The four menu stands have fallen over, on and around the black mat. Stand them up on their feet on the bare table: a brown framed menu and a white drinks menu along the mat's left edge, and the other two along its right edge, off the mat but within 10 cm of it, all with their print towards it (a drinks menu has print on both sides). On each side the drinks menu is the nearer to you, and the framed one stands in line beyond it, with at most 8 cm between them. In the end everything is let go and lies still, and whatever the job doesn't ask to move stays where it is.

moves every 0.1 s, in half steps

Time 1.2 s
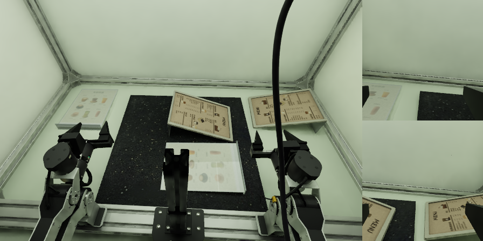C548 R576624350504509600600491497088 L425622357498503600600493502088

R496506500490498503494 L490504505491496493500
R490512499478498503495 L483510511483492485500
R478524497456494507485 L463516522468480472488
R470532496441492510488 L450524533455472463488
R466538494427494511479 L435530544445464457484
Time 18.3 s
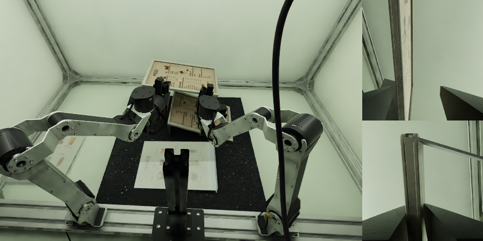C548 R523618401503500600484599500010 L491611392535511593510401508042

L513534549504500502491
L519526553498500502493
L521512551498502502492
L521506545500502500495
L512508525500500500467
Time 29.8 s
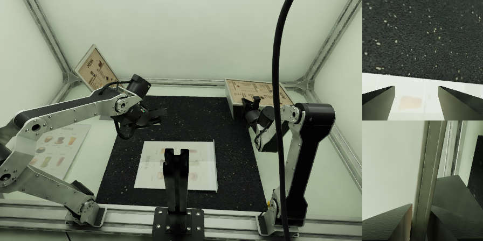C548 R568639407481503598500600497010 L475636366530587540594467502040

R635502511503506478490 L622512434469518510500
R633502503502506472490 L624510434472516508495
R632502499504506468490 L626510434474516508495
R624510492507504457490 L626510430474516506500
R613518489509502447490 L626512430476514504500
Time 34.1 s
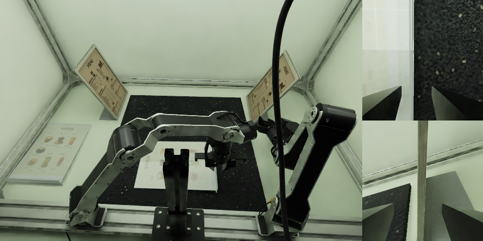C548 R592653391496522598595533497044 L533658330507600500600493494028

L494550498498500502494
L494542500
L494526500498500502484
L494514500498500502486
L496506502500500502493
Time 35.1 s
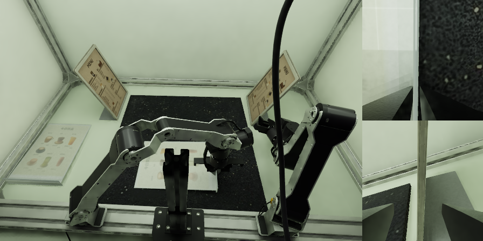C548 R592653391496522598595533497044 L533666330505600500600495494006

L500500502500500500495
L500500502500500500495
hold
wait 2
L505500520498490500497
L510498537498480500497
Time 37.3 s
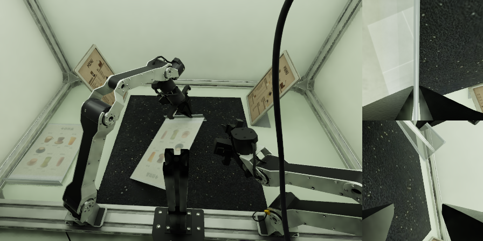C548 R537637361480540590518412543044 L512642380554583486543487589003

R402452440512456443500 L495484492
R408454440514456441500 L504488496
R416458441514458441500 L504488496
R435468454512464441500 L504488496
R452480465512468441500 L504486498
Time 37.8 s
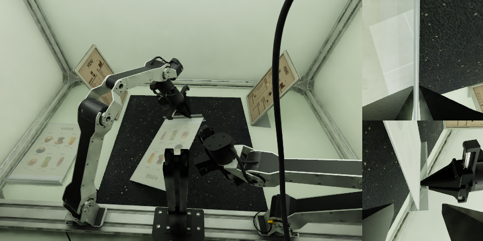C548 R518627347472544585449418526044 L511641379556582486542487590003

R473492484509480455500 L504490498
R488500495506488468500 L502492498
R496502500503496484500 L502496498
hold
hold
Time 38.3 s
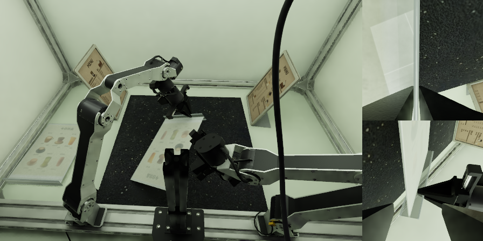C548 R516627345474547585433428519044 L511640379556582486541487590003

hold
hold
hold
hold
hold
R500506506502500504500
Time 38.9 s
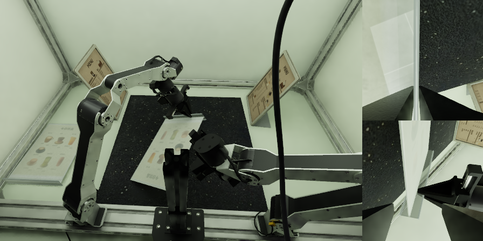C548 R515627345474546585433428519044 L511640379556582486541487590003

R501512510505500508500
R503522516505498510500
R501528518505498510500
R503530522507500512500
R501532522505498510500
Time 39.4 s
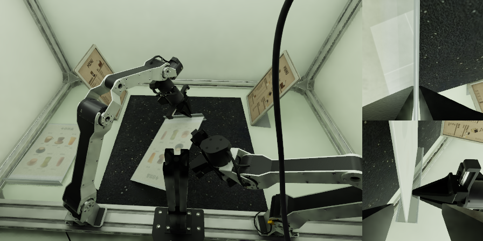C548 R514629349469538587442420514044 L511640379556582486541487590003

R502534524505498508500
R500532526505498508500
R496536532502500504494
R493538541500500500494
R489534543498500498488
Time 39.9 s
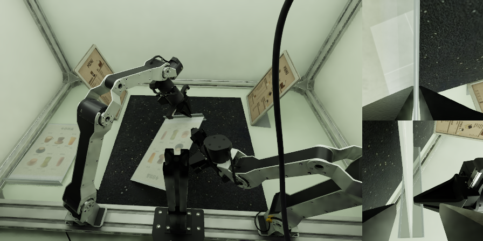C548 R513635357465531588448415510037 L511640379556582486541487590003

R491530541498500496491
R492518525500500496465
R499512510500500498469
R500506502500500498483
hold
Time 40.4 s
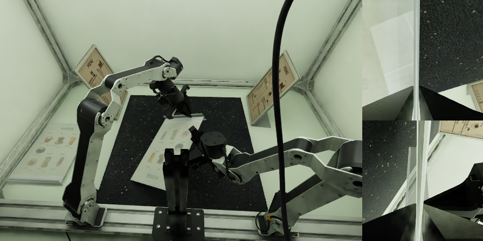C548 R511638361466532588447416510003 L511640379556582486541487590003

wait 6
L500500500500500500515
L500500500500500500515
L498500502502500502511
L498504502
L498504502
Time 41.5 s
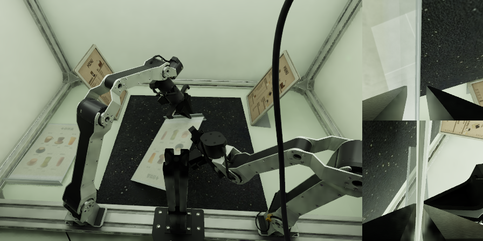C548 R511638362466532588447416510003 L512639379557581486541487590018

L498504502
hold
L488486503500500500508
L478470505500500500508
R518500497493502509497 L444454508509506507517
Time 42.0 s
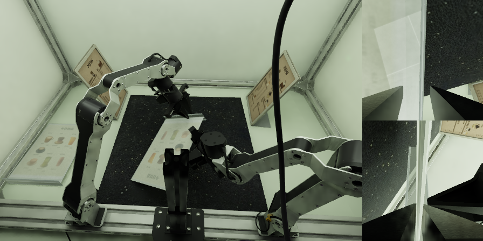C548 R512639361466533588447416511003 L508637378554583485543488589028

R538502494485506517497 L416446507515514513513
R574494493478518535497 L387474495508520524516
R596484494473526550497 L373506482500524534510
R610478491473534554497 L366530471490526539514
R615478488474538556497 L367538463484526535509
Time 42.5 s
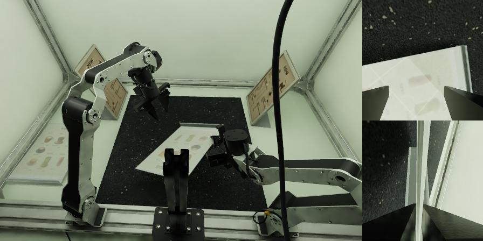C548 R532644357469549582479413544003 L479636375527594478564499576053

R611480487478540556497 L365538463482526533513
R611482485479544553497 L363534461482526533509
R605482483481548553497 L365532461482524531514
R605482483485550551497 L365532461482524531510
R601482481489552547497 L363532461480524531514
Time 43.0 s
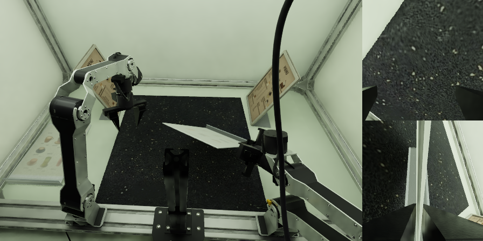C548 R557646351477559578536431563003 L445644366492593463577529556075

R603484481491558545497 L365532463478524533510
R601484479493558543497 L363530463474524534509
R601484479495560540497 L365528463470526534505
R601484479499564540497 L365528461464528536500
R597486478500564538497 L367532459458530535500
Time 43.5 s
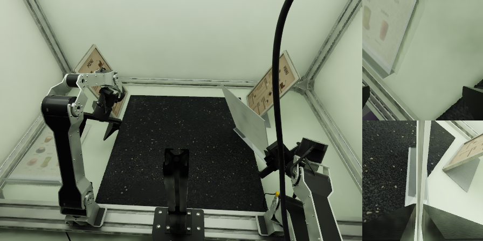C548 R579647344493562578584462538003 L410649358452573451573564524086

R591490474500562538497 L379538456456528531500
R584490472503560540497 L391542455456526529500
R563494480503550544497 L425540461467518520500
R543498487505540546497 L456536465479510511500
R520516497504522530497 L479520479490504505500
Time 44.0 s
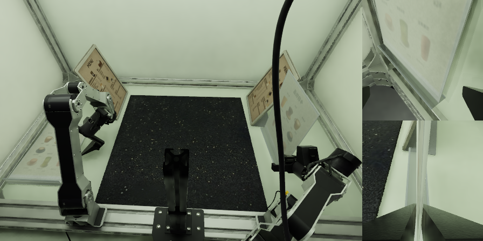C548 R594647339504561579600496498003 L390657351431548446561579494086

R510534499503510514497 L493508490
R500542502 L498502496
R498542502
R498524502
R498508502
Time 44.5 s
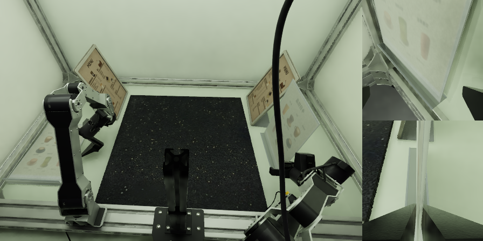C548 R594656338504562579600501495003 L390658350431548446560579493086

R500496506
R500492506
R502492504
R502492504
R500494504
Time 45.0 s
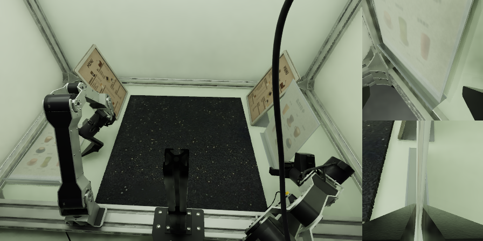C548 R594655339503561579600501495003 L389658350431548445561579493086

R500494504
R500496502
R502496502
hold
hold
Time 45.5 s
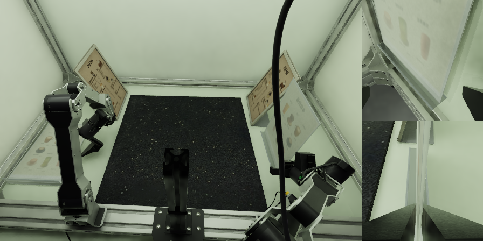C548 R595655339504560580600500495003 L389658350431548445561579493086

hold
hold
R500508500 L492514497
R500512500 L486528493500502500500
R496518498 L479534483
R496520496 L474532476496502498500
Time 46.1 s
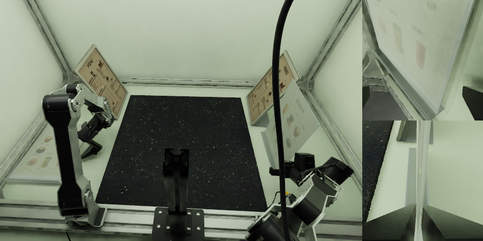C548 R595656339504560580600499495003 L386663349430549447561579493086

R498514498498500502519 L468520472
R498510498498500502519 L468510470
R497504492494502502517 L470502472
R495504484492502505506 L472502474
R497492478490502503511 L485488483501500508500
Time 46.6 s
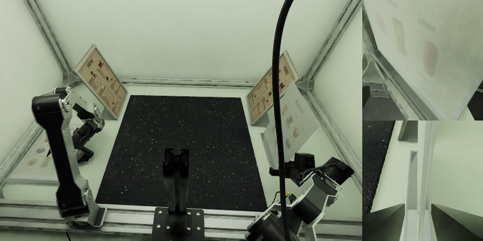C548 R594656339503561579600500496026 L378664343430547447560579492086

R498484474488502501509 L497478490501500514500
R500474472488502499512 L504468496499502518481
R502472468488502501508 L504462496499504522481
R502470466488504501500 L498460496500506524473
R502470464486506501500 L496464494499506520482
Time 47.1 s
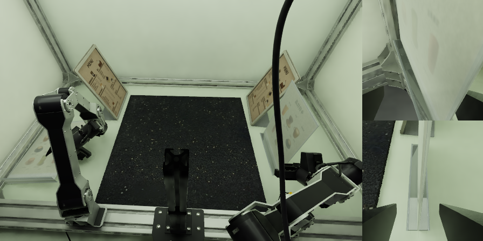C548 R594649332503568573600499497039 L378657342422535448545589492057

R500476468488504501500 L492468495499504516474
R500482474490504503500 L490472493501504516481
R497494484492504505500 L490484495501504510473
R497502492494502504500 L493494492498502504482
R495508492 L496498494500500504474
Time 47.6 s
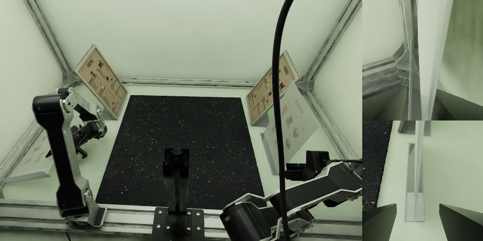C548 R595644329505570571600498496039 L376653341418529450537592492019

R493510492496500504500 L500500496500500502482
R494512494 L500500498498500500495
R494512494496502504500
R496508494 L506482504
R496506496 L510464507
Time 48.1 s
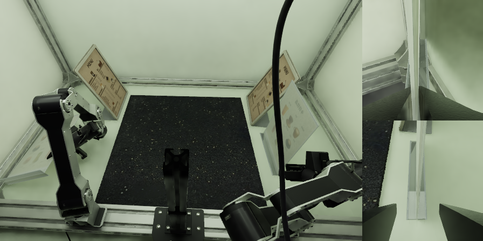C548 R594645328504571570600499496039 L377652340418528449537592490003

R500504498 L515454513
L517452519
L511468515506502502498
L505486510
L502496504
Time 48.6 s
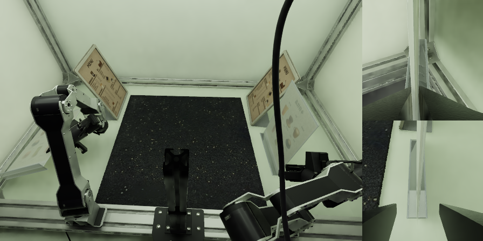C548 R594645328504571570600499495039 L379645342418528450537592490003

L502496504
L502496504
L502496504
L502496502
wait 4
L506496502510502499498
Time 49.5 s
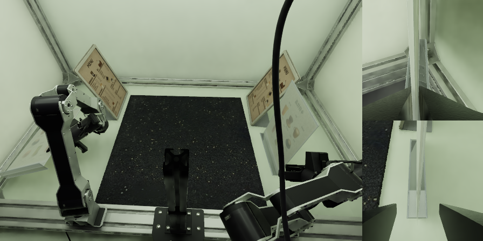C548 R594645328504571570600499495039 L379645342418529451537593492003

L510492501522504499498
L518484505542510495498
L522476507556512492498
L527470508565516488498
L527470508567516486498
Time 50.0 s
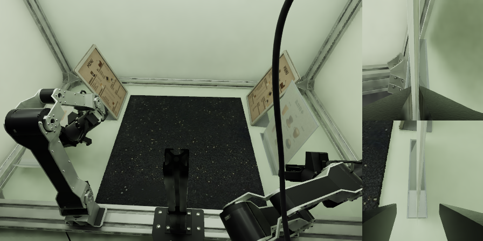C548 R594645328504571570600499495039 L385642344418551474545586525003

L526472506569518481498
L524476506567520478498
L524480506564520474498
L526484506562522472498
L528490506560526468498
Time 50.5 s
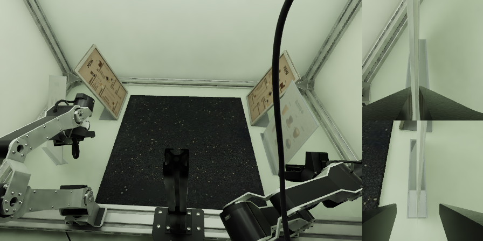C548 R594645328504571570600499495039 L393640347434572521571550550003

L528494506556530466498
L531496508552534469498
L531498512550536473498
L529500514545536477498
L527502512539536483498
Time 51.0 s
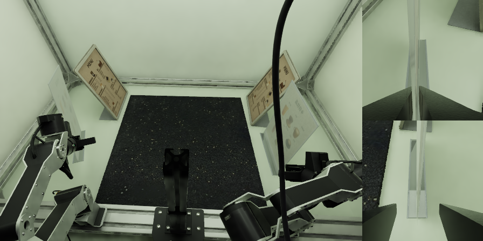C548 R594645328504571570600499495039 L403642350471571565594509532003

L523506511533538490498
L519510509530538494498
L510516507520538497498
L504522506514538499498
L496536504508522499498
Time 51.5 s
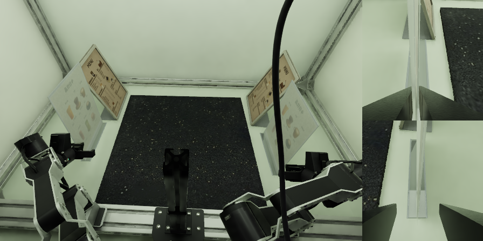C548 R594645328504571570600499495039 L408647352501558581600501498003

L494554502502506498498
L500552500
L504542500
L500526502
L500516502
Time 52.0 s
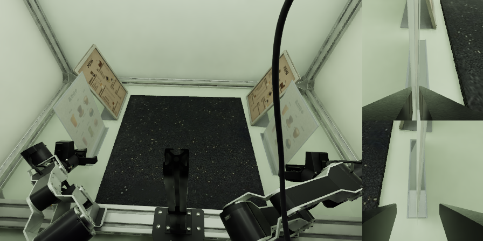C548 R594645328504571570600499495039 L407656352502557582600501497003

L502516500
L502516500
L502514498498502500520
L504512496498502500520
L502508498498502500513
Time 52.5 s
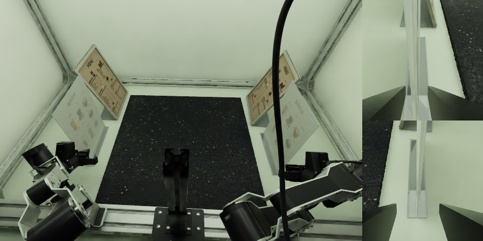C548 R594645328504571570600499495039 L407657352502557582600501497021

L502506498
L502504498
hold
hold
L500498496
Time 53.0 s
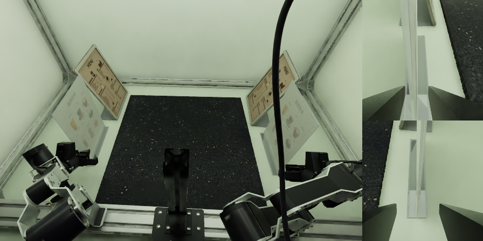C548 R594645328504571570600499495039 L407658352503558582600501496021

L499494490498500498500
L499482484494498500511
L495470482494498502511
L491462481494500506513
L490460477494500504508
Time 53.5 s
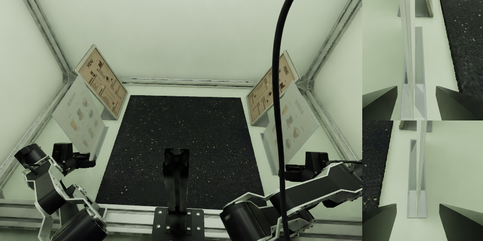C548 R594645328504571570600499495039 L408656347504564577600500495036

L492456474492498503500
L492456472492498503500
L493460478494498504500
L493468482494498502500
L495482490
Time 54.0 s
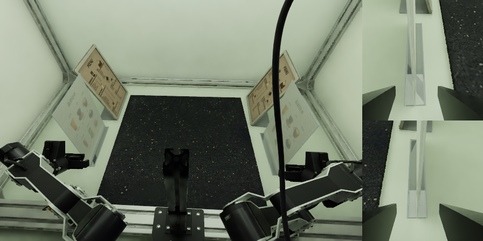C548 R594645328504571570600499495039 L407647341503569572600500495039

L496490496
L498496500
hold
hold
hold
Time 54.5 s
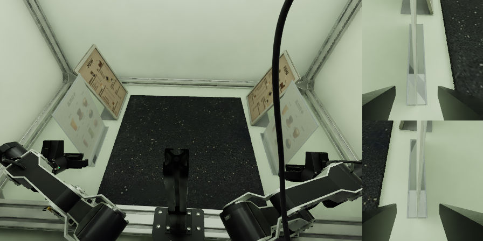C548 R594645328504571570600499495039 L407647340503570572600501495039

hold
hold
hold
hold
hold
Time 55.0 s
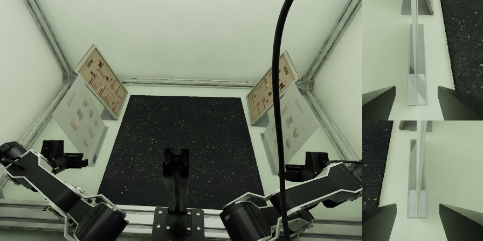C548 R594645328504571570600499495039 L407646340503570572600501495039

hold
hold
hold
hold
hold
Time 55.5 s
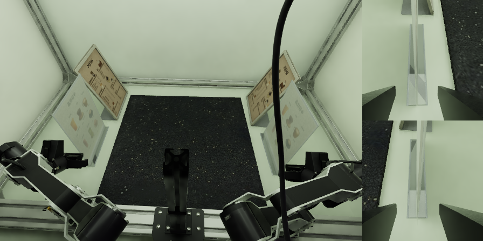C548 R594645328504571570600499495039 L407647340503570572600501495039

done
